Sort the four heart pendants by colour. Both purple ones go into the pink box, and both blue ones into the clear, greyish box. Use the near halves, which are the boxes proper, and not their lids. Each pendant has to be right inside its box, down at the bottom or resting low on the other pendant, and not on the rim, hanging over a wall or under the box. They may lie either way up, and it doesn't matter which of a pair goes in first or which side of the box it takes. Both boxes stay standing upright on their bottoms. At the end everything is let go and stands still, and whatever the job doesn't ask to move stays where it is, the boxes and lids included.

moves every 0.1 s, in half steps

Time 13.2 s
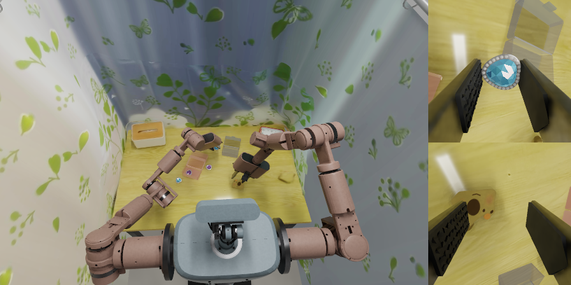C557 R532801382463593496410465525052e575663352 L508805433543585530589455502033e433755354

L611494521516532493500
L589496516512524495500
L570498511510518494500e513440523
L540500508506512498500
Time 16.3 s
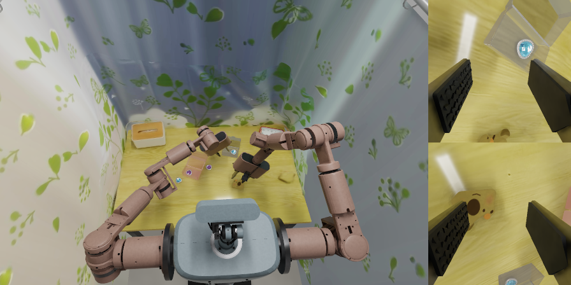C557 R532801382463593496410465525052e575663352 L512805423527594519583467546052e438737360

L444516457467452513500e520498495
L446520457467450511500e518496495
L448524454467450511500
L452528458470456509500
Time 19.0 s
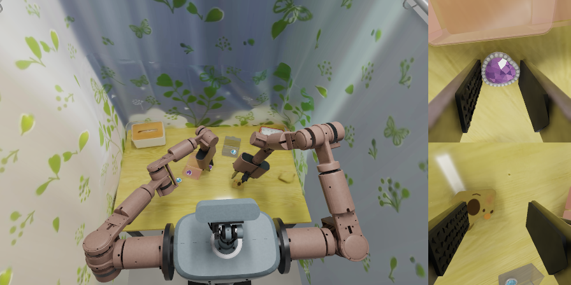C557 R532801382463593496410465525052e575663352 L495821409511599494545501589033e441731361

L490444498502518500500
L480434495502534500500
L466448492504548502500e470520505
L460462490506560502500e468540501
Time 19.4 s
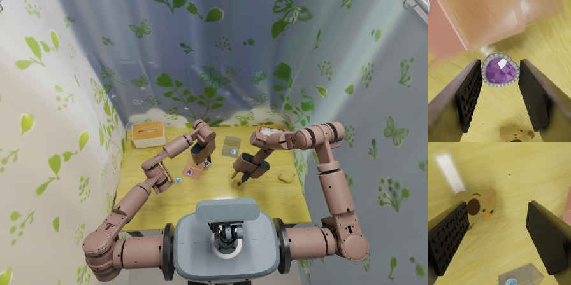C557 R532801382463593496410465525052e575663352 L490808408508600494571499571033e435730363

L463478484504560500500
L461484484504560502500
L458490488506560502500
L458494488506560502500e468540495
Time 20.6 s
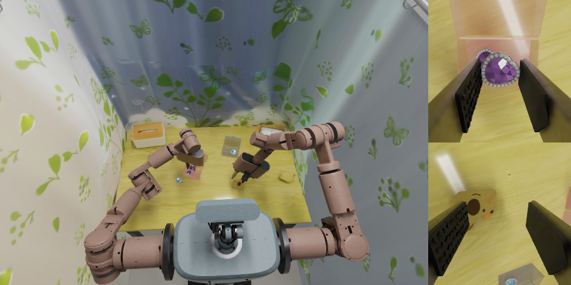C557 R532801382463593496410465525052e575663352 L470807401500600500594500466033e418746361

L496506500
hold
hold
hold
L508512496
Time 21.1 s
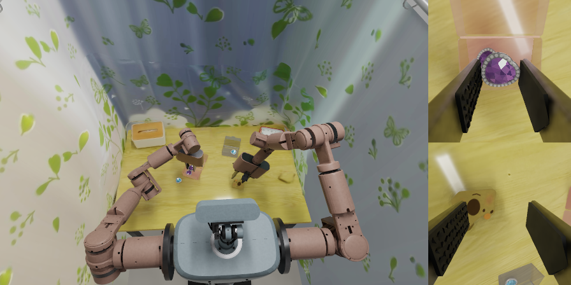C557 R532801382463593496410465525052e575663352 L470808401500600500594500465033e417747361

L514524493500498500500
L508534494
L504540496
L500534498e511534484
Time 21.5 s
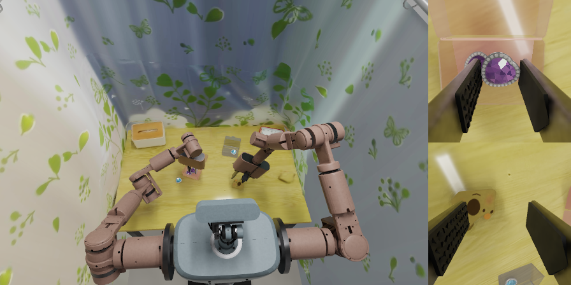C557 R532801382463593496410465525052e575663352 L471815400500600500594500466033e418750359

L500524498e513530485
L502516498500498498514
L502508500500500498509
hold
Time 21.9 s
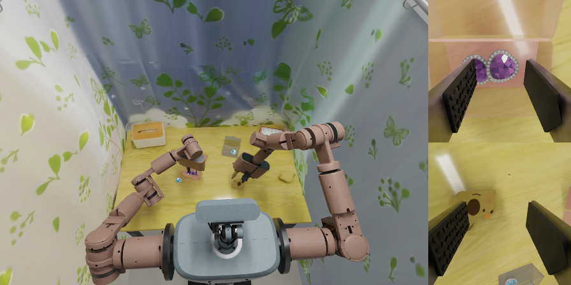C557 R532801382463593496410465525052e575663352 L472818400500600500594500466043e420754357

hold
hold
hold
L500486500
L500472500
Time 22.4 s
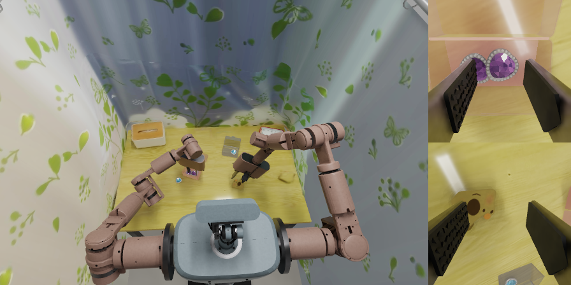C557 R532801382463593496410465525052e575663352 L471817400500600499594500466043e419754357

L486454493500498500500
L475442487500496500500
L445458473500492500510
L420476462500488500510
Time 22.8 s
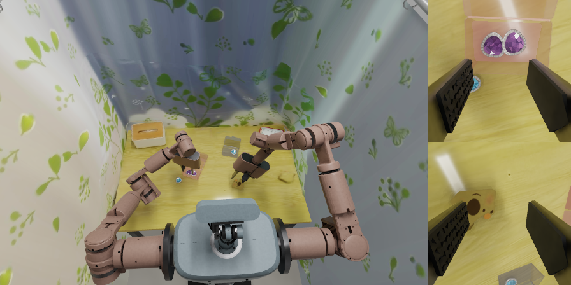C557 R532801382463593496410465525052e575663352 L464807396501600500596500471050e413754358

L422508462500488500500e445550471
L431532467500490500500e454558464
L457542476498492500500
L479542487
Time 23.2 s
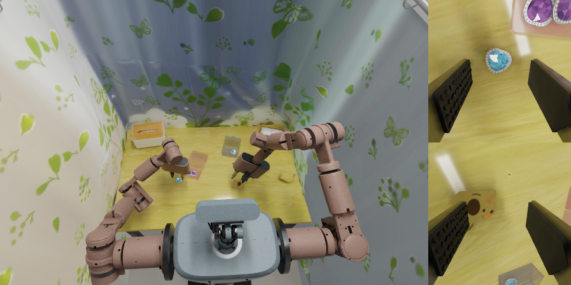C557 R532801382463593496410465525052e575663352 L452812390500600499597500477052e404762352

L492530496
L496518498
L500508500
hold
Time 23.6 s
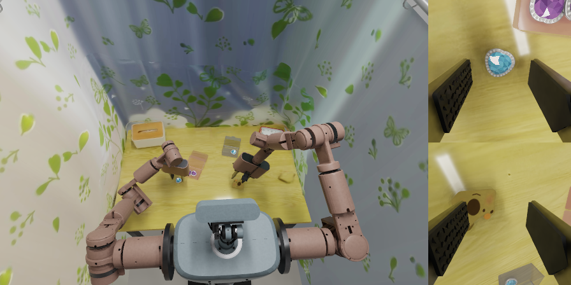C557 R532801382463593496410465525052e575663352 L451815390501600499597499477052e403765350

hold
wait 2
L500514500
L500528500
L498530498
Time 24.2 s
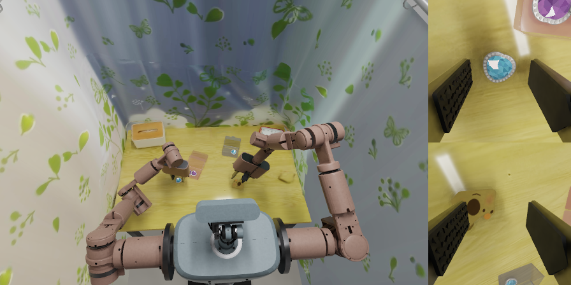C557 R532801382463593496410465525052e575663352 L451819390501600500597499477052e403766350

L498528498
L500520500
L500512500e510512492
L498506500500500502475e510512492
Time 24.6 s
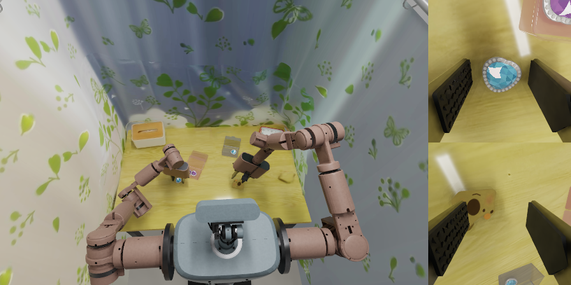C557 R532801382463593496410465525052e575663352 L451823390500600500597500477037e403768348

L502502498500500500475
L502502498500500500490
L500502498500500500494
L500500500500500500494
L500500500500500500494
L500500498500500500504
L500482500
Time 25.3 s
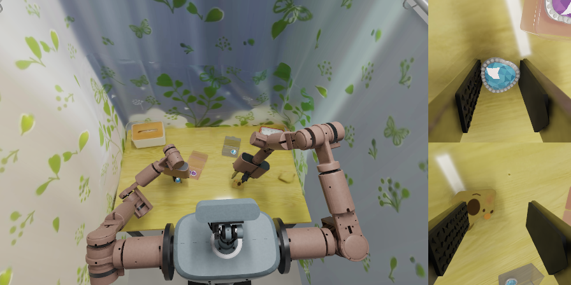C557 R532801382463593496410465525052e575663352 L451822389500600499597500477033e404767348

L500464500
L512442507500500496500
L523422515502498494500
L560430539509498488500
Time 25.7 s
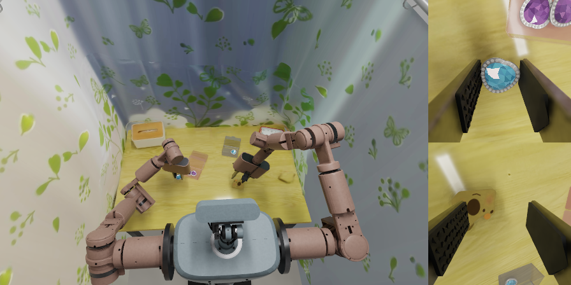C557 R532801382463593496410465525052e575663352 L455811392503600500597497478033e407763352

L593446560513498481500
L609462567511496476500
L611472569511496476500
L611482567513496477500
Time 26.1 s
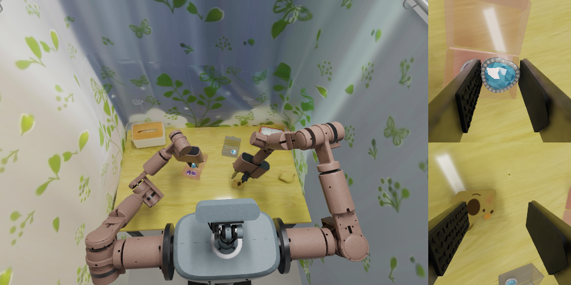C557 R532801382463593496410465525052e575663352 L480804407522597510596481480033e419757356

L609486567513496477500
L611490567511496476500
L611492567511496476500e538470512
L611496567513496477500e536468510
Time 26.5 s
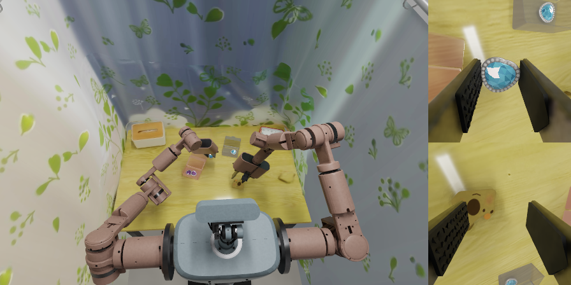C557 R532801382463593496410465525052e575663352 L501803420536591519593467481033e427752357

L609498569513494477500
L601502561511496478500
L594504554509498480500
L572504541507496486500e532460507
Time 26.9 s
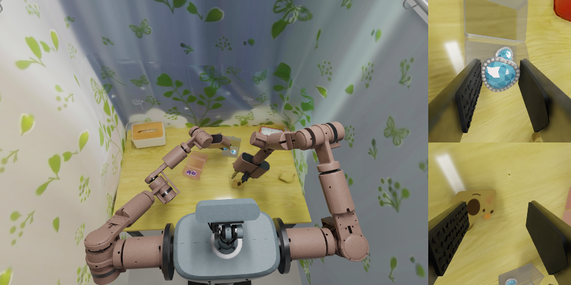C557 R532801382463593496410465525052e575663352 L523804434549583527587454481033e437746357

L555504531506496490500e520462509
L529504521504500494500
L514504511
L508502504
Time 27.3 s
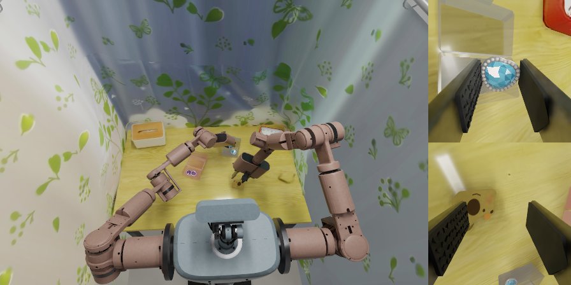C557 R532801382463593496410465525052e575663352 L527805437552581528586452481033e439742358

hold
Le494508500
Le494508500
Le494508500
L498514502e492510500
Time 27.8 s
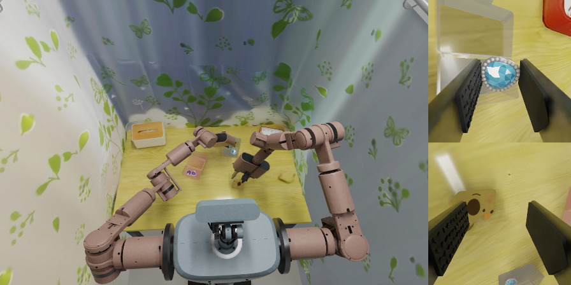C557 R532801382463593496410465525052e575663352 L527806437552581529586452481033e440741359

L494528504e490514498
L494538502e494516496
L498542500e496516496
L500536498e498514496
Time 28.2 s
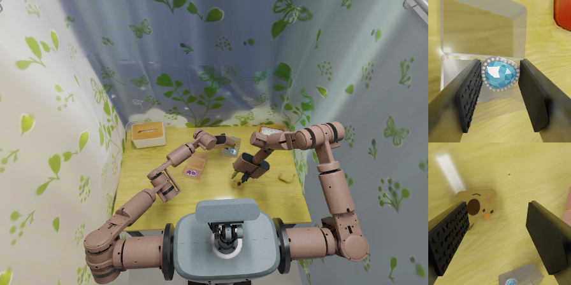C557 R532801382463593496410465525052e575663352 L526812438552581529586452480033e440742358

L500524500e498514496
L500514500502500500514e498512496
L500508500502498500509e496516496
L500506498
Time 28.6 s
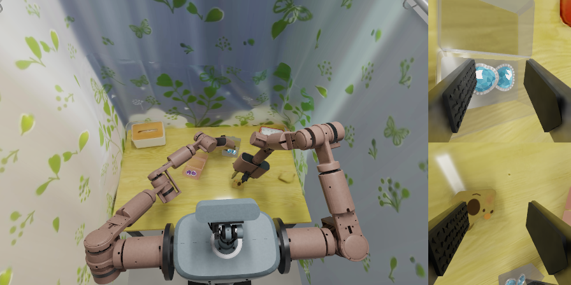C557 R532801382463593496410465525052e575663352 L526815438551580530586452481042e440743358

hold
hold
hold
hold
L500486500
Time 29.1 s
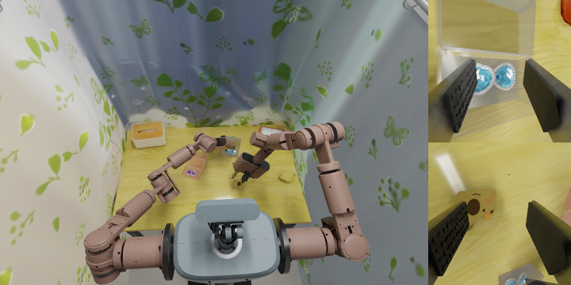C557 R532801382463593496410465525052e575663352 L527815437552580530586452481042e439743358

L500472500
L496454500
L490438502
L474424503500502500528
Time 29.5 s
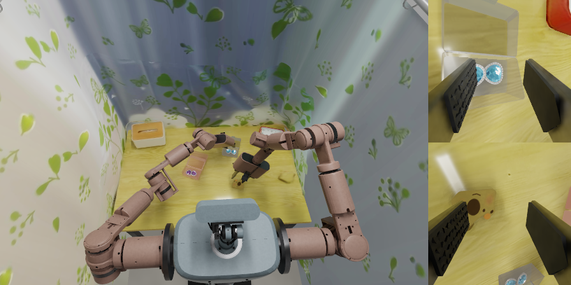C557 R532801382463593496410465525052e575663352 L525805437552581529586452481052e436742360

L462416502500502500528
L458430504500500500508
L460446502
L468470501
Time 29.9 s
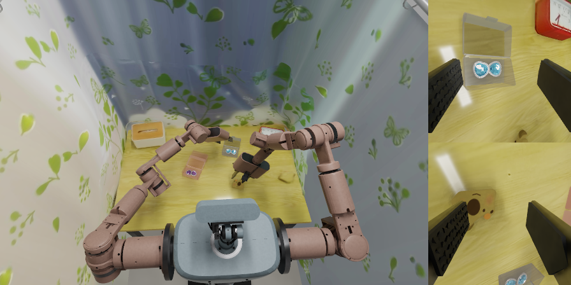C557 R532801382463593496410465525052e575663352 L517792437552581529586452480070e428739362

L478488501
L490498502
hold
Le500510498
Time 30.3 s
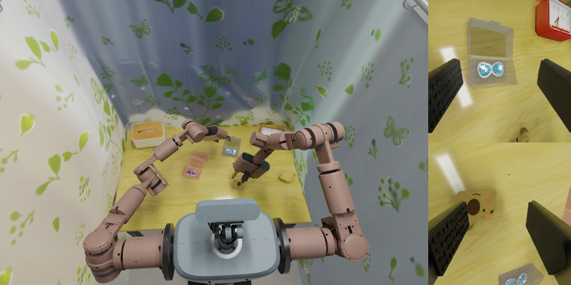C557 R532801382463593496410465525052e575663352 L515790438552580529586452480070e426739363

Le500510498
hold
hold
hold
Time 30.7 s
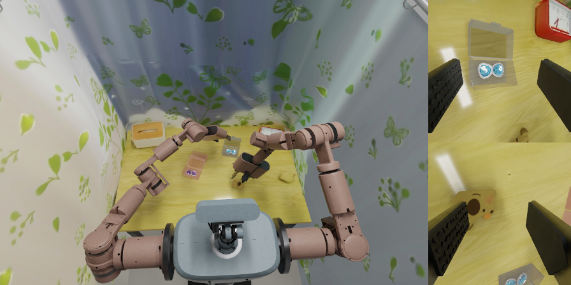C557 R532801382463593496410465525052e575663352 L515790438552580529586452480070e426739363

hold
hold
hold
hold
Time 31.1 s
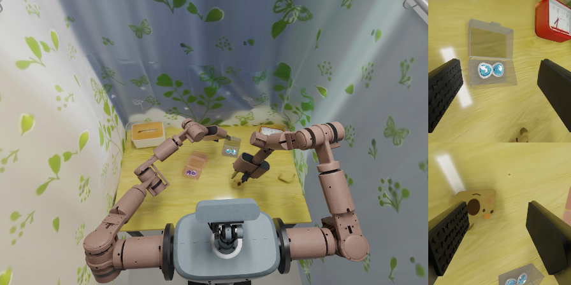C557 R532801382463593496410465525052e575663352 L515790438552580529586452480070e426739363

hold
hold
hold
hold
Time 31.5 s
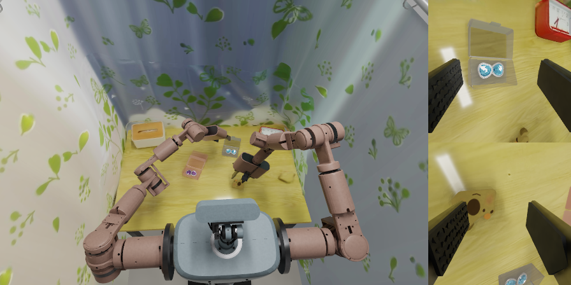C557 R532801382463593496410465525052e575663352 L515790438552580529586452480070e426739363

hold
hold
hold
hold
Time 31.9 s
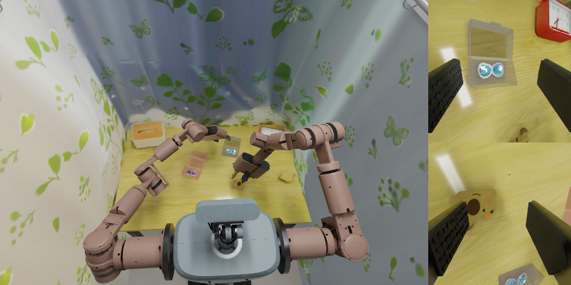C557 R532801382463593496410465525052e575663352 L515790438552580529586452480070e426739363

done
